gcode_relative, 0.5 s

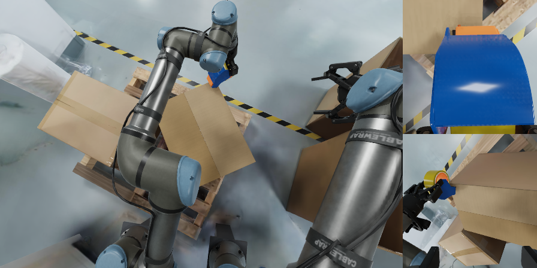R 590 -356 814, 17 65 -74, -85 -28 -44, 87. L 822 -114 555, 6 -8 -100, 85 52 0, 70. Camera 335 -105 1322, 21 9 -97, 13 -99 -6

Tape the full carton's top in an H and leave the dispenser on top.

T2 G91 G1 X-0.2 Y0.6 Z0.4 A-0.8 B-0.8 C-0.4 S29.8
